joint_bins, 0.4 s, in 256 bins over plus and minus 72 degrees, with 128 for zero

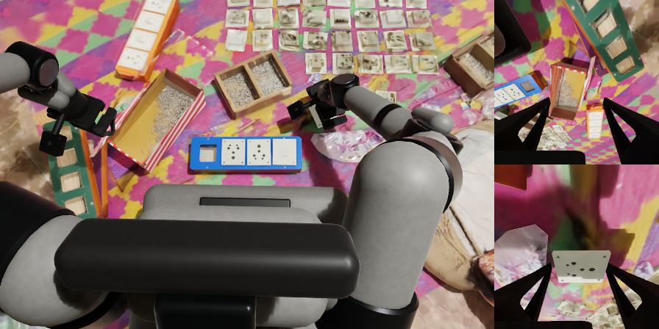R joints -32 28 -58 -61 -40 7 -54, 449 -220 24, 2 -8 -100, 93 36 -1, 89. L joints -84 59 -110 -86 -91 -43 6, 314 347 240, 0 0 -100, 35 94 0, 89. Camera -10 -31 986, 30 3 -95, 2 -100 -3

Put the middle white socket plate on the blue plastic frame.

128 128 128 129 128 128 128 181 128 128 128 128 128 128 128 255
